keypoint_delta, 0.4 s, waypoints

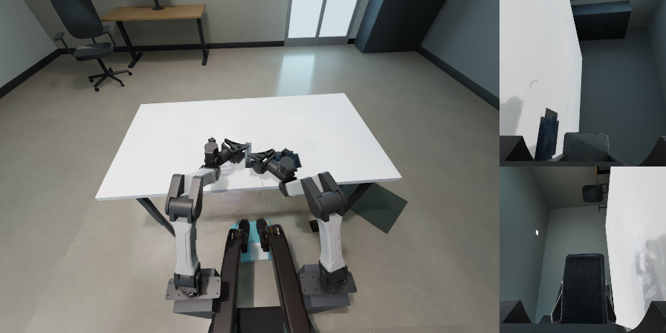R -18 685 606, -73 -6 68, -10 99 -2, 42. L -26 688 661, 68 11 72, 11 -99 4, 43. Camera 810, -2 78 63, 100 2 0

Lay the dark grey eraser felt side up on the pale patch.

R500499500503470501497534499 L499501501497538497507453501
